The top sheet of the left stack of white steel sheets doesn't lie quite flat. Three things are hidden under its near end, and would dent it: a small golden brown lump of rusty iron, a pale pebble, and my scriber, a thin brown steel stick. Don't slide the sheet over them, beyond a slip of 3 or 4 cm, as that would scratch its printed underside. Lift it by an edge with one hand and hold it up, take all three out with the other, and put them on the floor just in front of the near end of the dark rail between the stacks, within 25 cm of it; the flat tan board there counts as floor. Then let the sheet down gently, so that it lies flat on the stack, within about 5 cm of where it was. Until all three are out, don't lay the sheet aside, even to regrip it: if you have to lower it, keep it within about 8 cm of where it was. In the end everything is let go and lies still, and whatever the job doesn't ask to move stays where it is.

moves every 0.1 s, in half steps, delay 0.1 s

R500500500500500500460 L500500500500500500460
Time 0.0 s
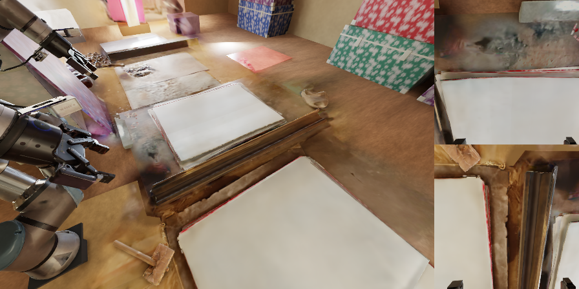C549 R437583303540588525449499586087 L368585423540589523450500587088

R500500500500500500460 L500500500500500500460
R500500500500500500460 L500500500500500500460
hold
R500500500500500500460 L500500500500500500468
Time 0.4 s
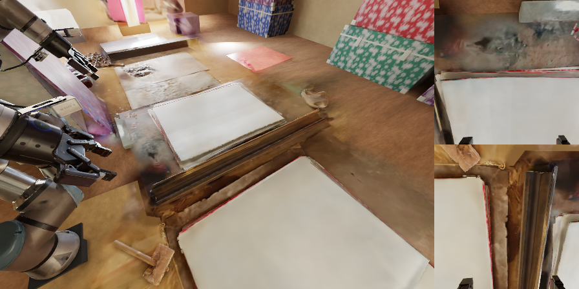C549 R437583303540588525449499586064 L368585423540589523450500587070

R500500500500500500474 L500500500500500500483
R500500500500500500483
R500500500500500500483
L499502503501500502500
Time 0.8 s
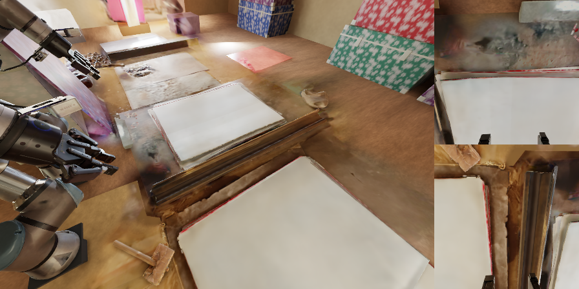C549 R437583303540588525449499586030 L368585423540589523450500587045

L497512509504502507500
L494526520510502515500
L492542534517506525500
L485560550523508538500
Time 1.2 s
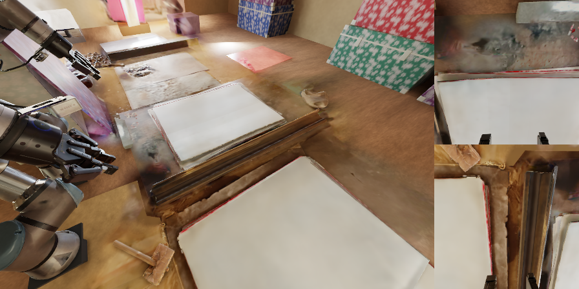C549 R437583303540588525449499586030 L367587424537589525450496587045

L481576565529512548500
L472586578537516560500
L466592590542522571500
L461592600548528583500
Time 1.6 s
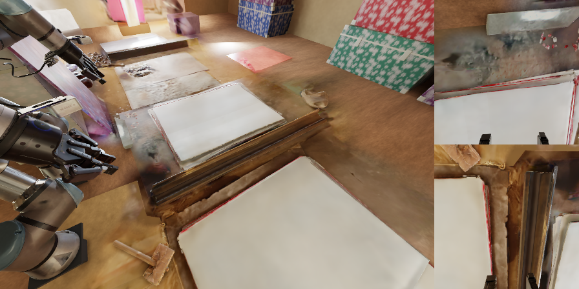C549 R437583303540588525449499586030 L365594431523591534456479587045

L456586608552534593500
L456576615554540603500
L461560619556548614500
L473544619557556623500
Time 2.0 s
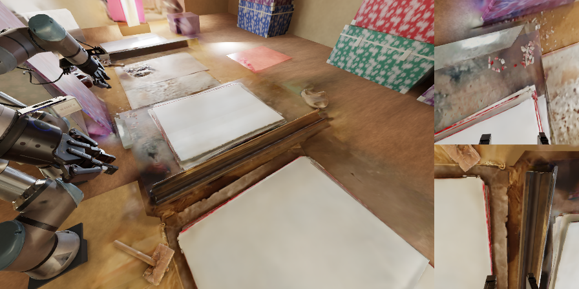C549 R437583303540588525449499586030 L360605444495586551481449584045

L489528618555562631500
L513512611555570638500
L541502602554574644500
L574496590551580651500
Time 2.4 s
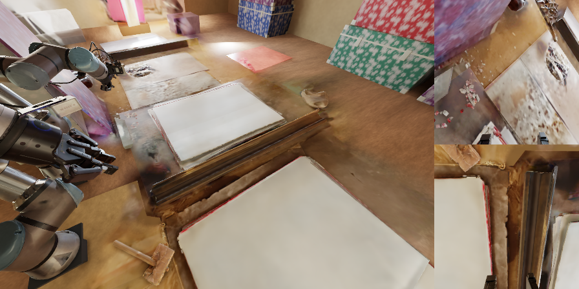C549 R437583303540588525449499586030 L358609460469556577540435564045

L609498574550584656500
L642508555548588660500
L672526532546590661500
L697552509544592661500
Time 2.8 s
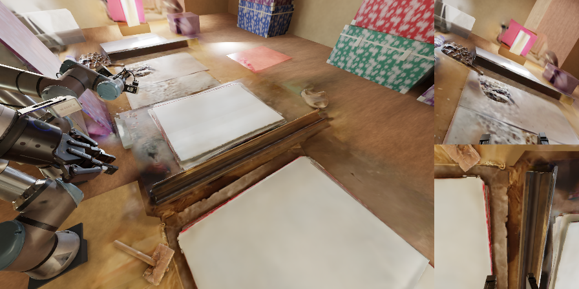C549 R437583303540588525449499586030 L370609469475518595590469529045

L714582483541594660500
L723616456538596659500
L719648429538596655500
L664626437527574617500
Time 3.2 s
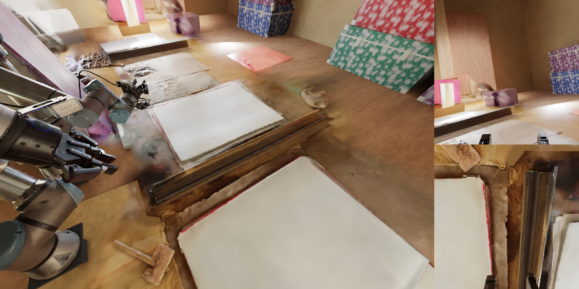C549 R437583303540588525449499586030 L396618467511496599594532491045

L653650420524574613500
L636670405522574610500
L629700386523580614500
L596666406518564589500
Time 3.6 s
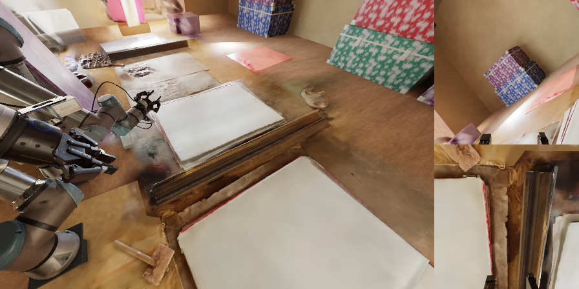C549 R437583303540588525449499586030 L415636458543499590562573471045

L581682394516566590500
L561692385515566588500
L546706374513570589500
L527714367512572590500
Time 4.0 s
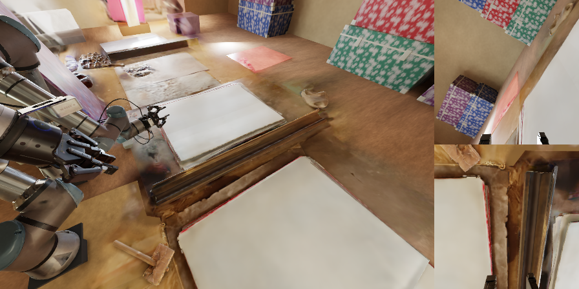C549 R437583303540588525449499586030 L424655446562511577527590466045

L508710367510570584500
L489694375507564577500
L478672387505558566500
L472644403503548555500
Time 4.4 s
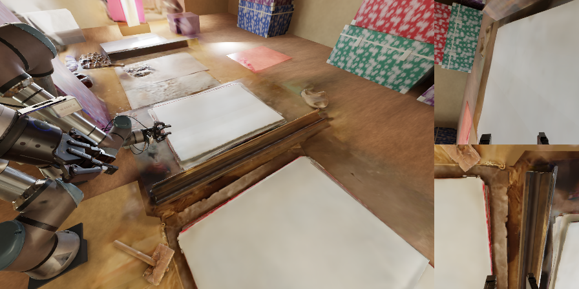C549 R437583303540588525449499586030 L426680431574533558484593468045

L471614423500538543500
L475582444499528532500
L483552463499518520500
L488532479501510512500
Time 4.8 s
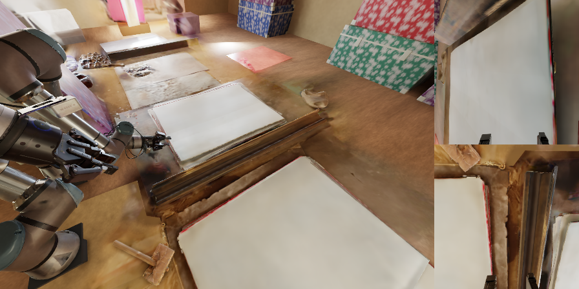C549 R437583303540588525449499586030 L423695421575548545460588474045

L492516488500506507500
L496510493
L498506497
L499504498
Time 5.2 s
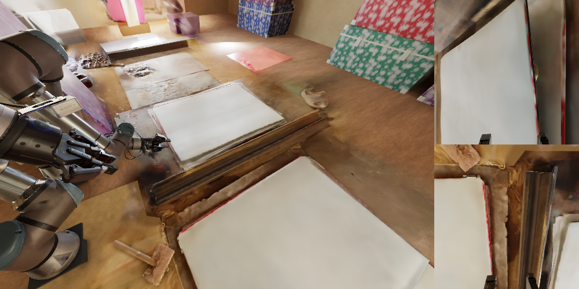C549 R437583303540588525449499586030 L422697419575550543457587475045

hold
hold
hold
L505508504
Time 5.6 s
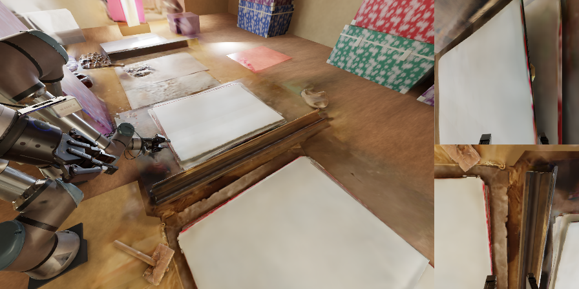C549 R437583303540588525449499586030 L422698419575551543456586475045

L513528508498500504500
L517538511496498505500
L515534509
L510524508
L506514506
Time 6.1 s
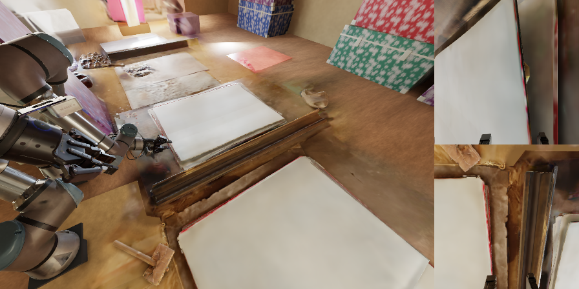C549 R437583303540588525449499586030 L424702420574553542454585474045

L504506502
hold
hold
hold
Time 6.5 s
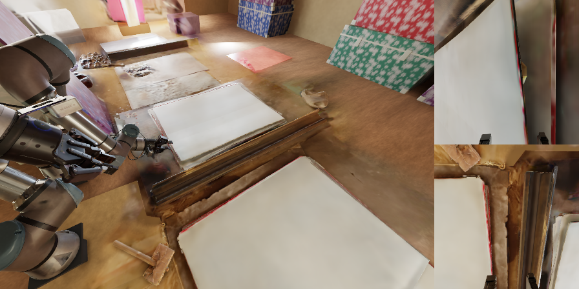C549 R437583303540588525449499586030 L424703420573553542454585473045

L501500502
L501502502
L501502502
L502504503
L504504502
L504504502
L504504502
L504504502
L504504502
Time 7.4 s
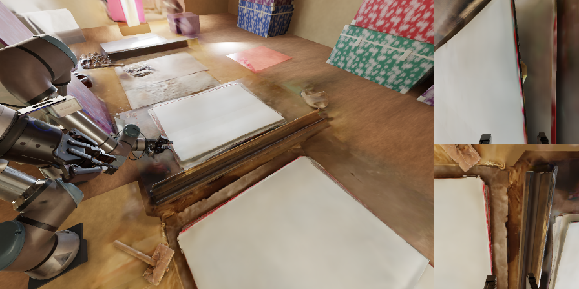C549 R437583303540588525449499586030 L425703421573553543454585473045

L504504502
L506504501
L506504501
L506504501
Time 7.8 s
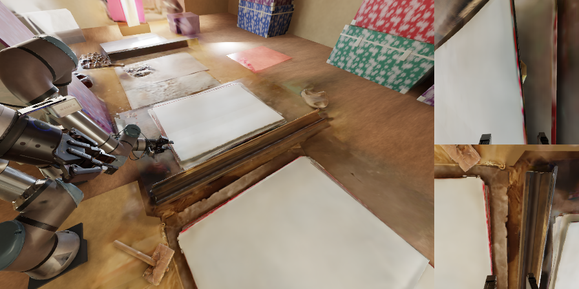C549 R437583303540588525449499586030 L425704421573553543454585473045

L504504502
L504504502
L504504502
L504506502
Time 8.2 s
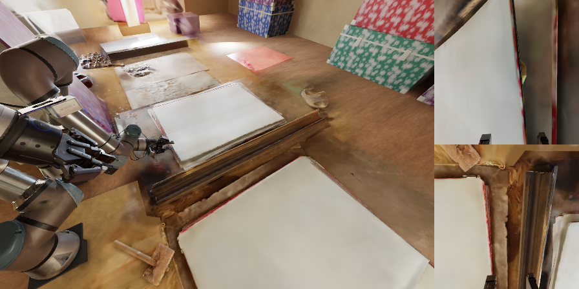C549 R437583303540588525449499586030 L426705421573553543454585473045

L504506502
L503506501
L503504501
L503504501
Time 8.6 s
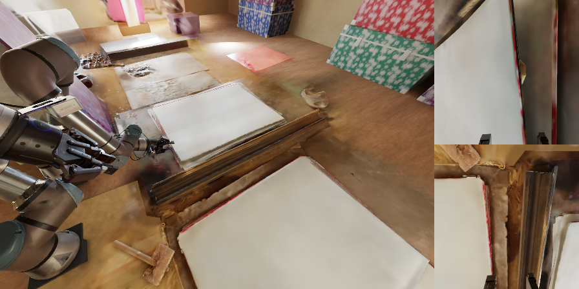C549 R437583303540588525449499586030 L426705422573553543454585473045

L500500500
hold
L499498498
L497496499
L497494499
L500492500
L500492500
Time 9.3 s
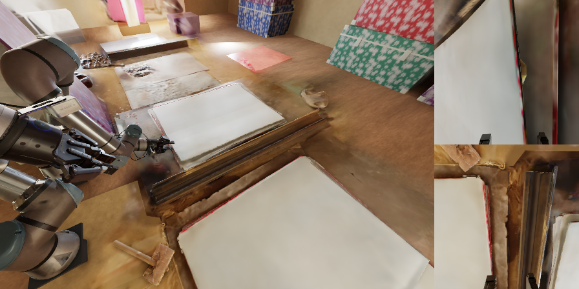C549 R437583303540588525449499586030 L426705422573553543454585473045

L500494500
L500496500
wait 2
L503498501
L509502503
L513504506
L512504504
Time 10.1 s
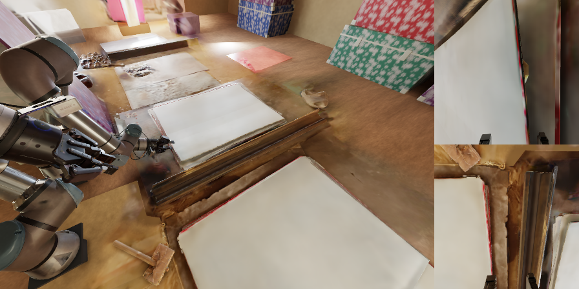C549 R437583303540588525449499586030 L427704422573553543454585473045

L508506504
L504504502
L504502502
hold
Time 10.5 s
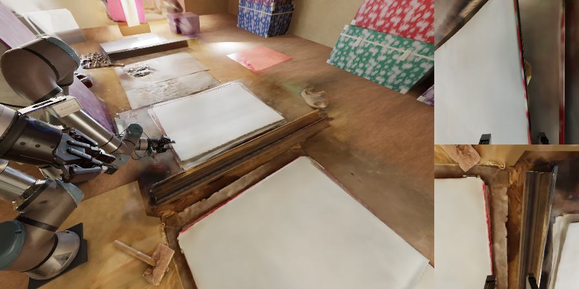C549 R437583303540588525449499586030 L428704422573553542454585473045

L501502502500500500460
L501502502500500500460
L501502502500500500460
hold
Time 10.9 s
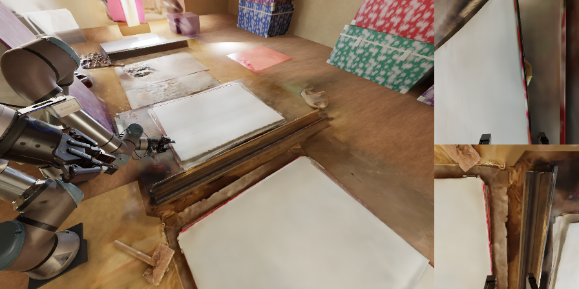C549 R437583303540588525449499586030 L428704422573553542454585473034

L500502500500500500466
L500500500500500500480
L502500499500500500494
L500500500500500500494
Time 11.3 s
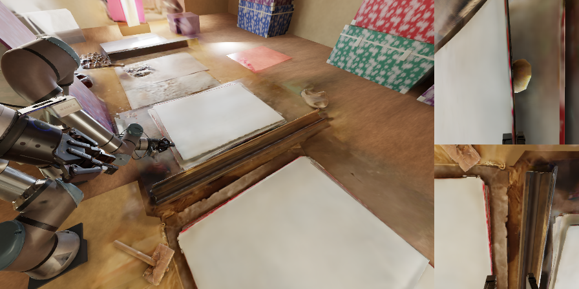C549 R437583303540588525449499586030 L428705423573553542454585473006

L500500500500500500495
hold
hold
hold
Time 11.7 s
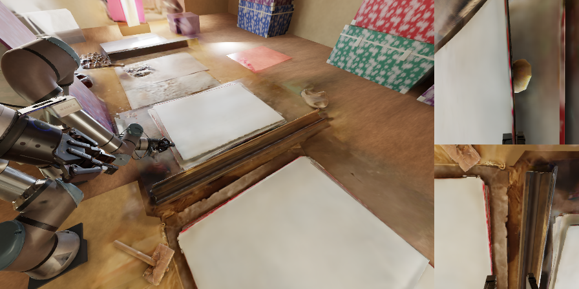C549 R437583303540588525449499586030 L428705423573553542454585473006

hold
L500500500500500500525
L500502500500500500525
L500502500500500500525
L500502500500500500525
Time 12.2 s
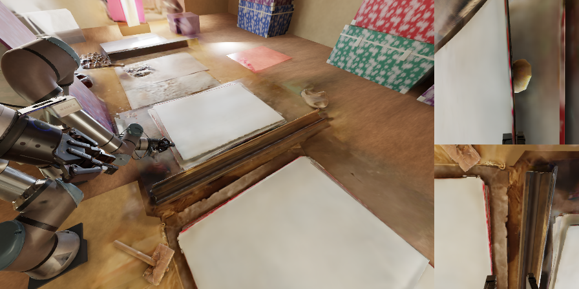C549 R437583303540588525449499586030 L428705423573553542454585473010

L499502498500500500516
hold
hold
hold
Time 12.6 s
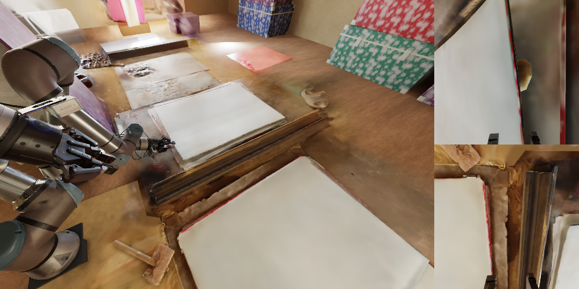C549 R437583303540588525449499586030 L428705423573553542454585473031

L507504486
L525508462
L535510451
L532508455
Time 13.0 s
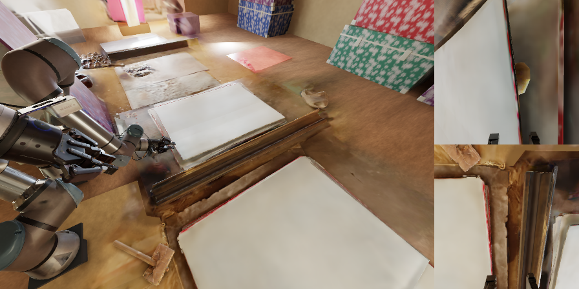C549 R437583303540588525449499586030 L429705420573553542454585473030

L524504467
L514502481
L508500490
L505500497
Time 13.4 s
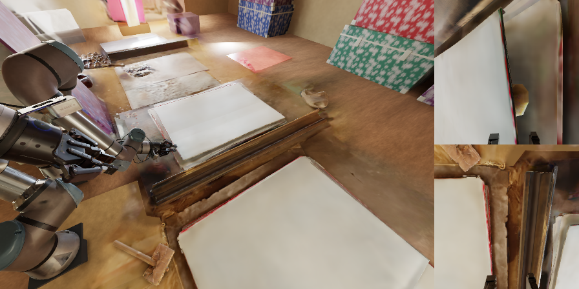C549 R437583303540588525449499586030 L432706416573553542454585473030

hold
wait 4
L505500504
L514500510
L518500512
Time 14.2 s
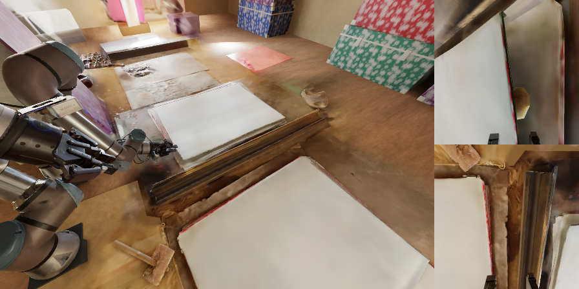C549 R437583303540588525449499586030 L433706416573553542454585473030

L517500511
L513500508
L508500504
L505500504
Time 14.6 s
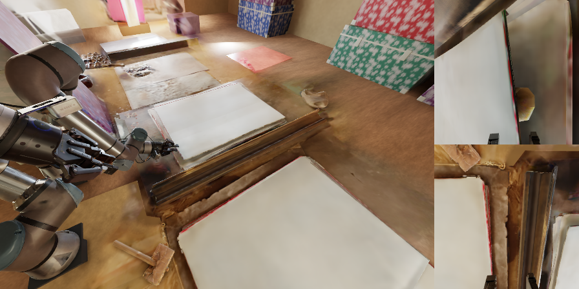C549 R437583303540588525449499586030 L435706417573553542454585473030

hold
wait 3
L511500488
L531500460
L541498446
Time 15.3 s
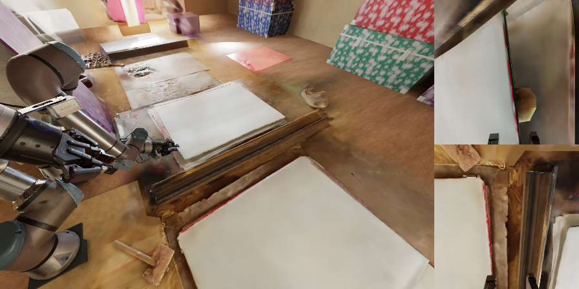C549 R437583303540588525449499586030 L435706417573553542454585473030

L537498451
L525500465
L516500480
L508500487
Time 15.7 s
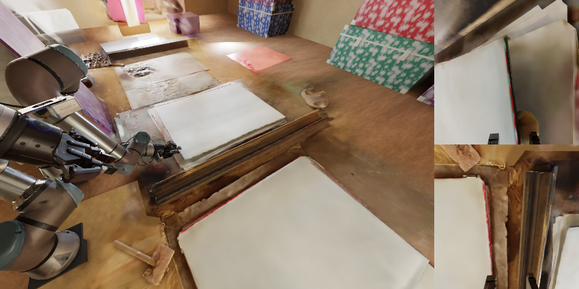C549 R437583303540588525449499586030 L440706412573553542454585473030

L506500494
L502500496
hold
hold
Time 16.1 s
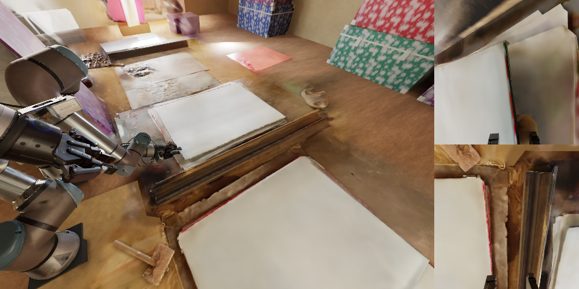C549 R437583303540588525449499586030 L440706411573553542454585473030

hold
hold
hold
hold
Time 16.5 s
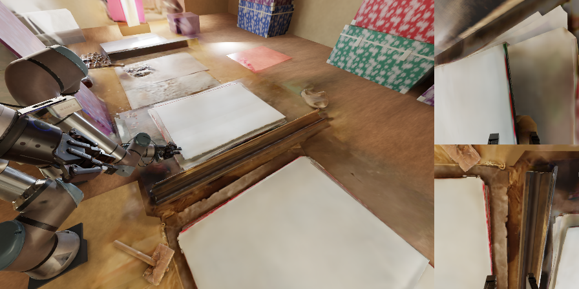C549 R437583303540588525449499586030 L440706411573553542454585473030

hold
hold
hold
hold
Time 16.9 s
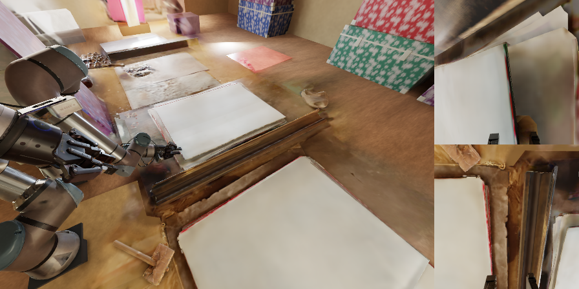C549 R437583303540588525449499586030 L440706411573553542454585473030

hold
hold
L498500501500500500470
L501498502500500500470
L501498502500500500470
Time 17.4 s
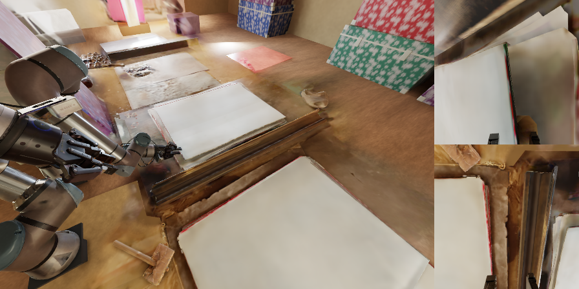C549 R437583303540588525449499586030 L440706411574553542454585473030

L501498502
L501498502500500500481
L500498500500500500487
L501498502500500500489
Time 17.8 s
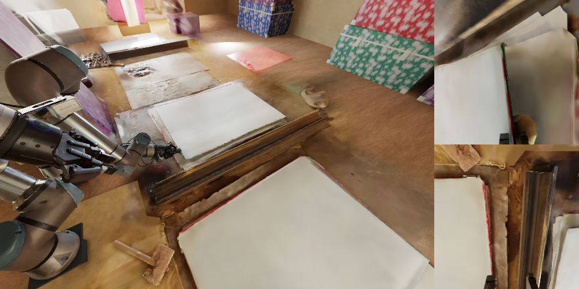C549 R437583303540588525449499586030 L440706411573553542454585473011

L501498502500500500491
L501498502500500500491
L503498501500500500491
hold
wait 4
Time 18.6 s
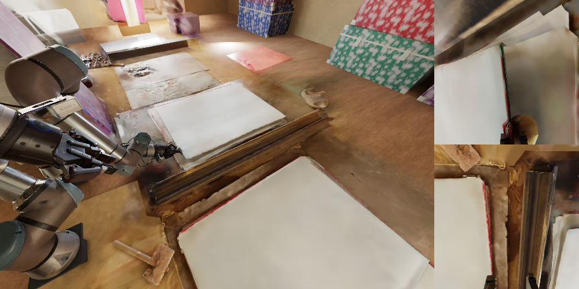C549 R437583303540588525449499586030 L441706411573553542454585473010

L497500499500500500523
L497498499500500500523
L497498499500500500523
L497496499500500500523
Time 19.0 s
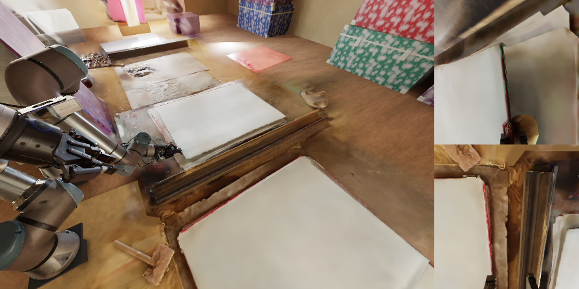C549 R437583303540588525449499586030 L441706411573553542454585473013

L500498493500500500516
L502500489
L505502482
L507502481
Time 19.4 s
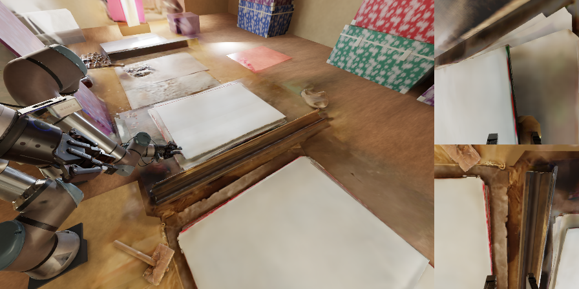C549 R437583303540588525449499586030 L441705410574553542454585473032

L508502480
L508504480
L507506481
L505506485
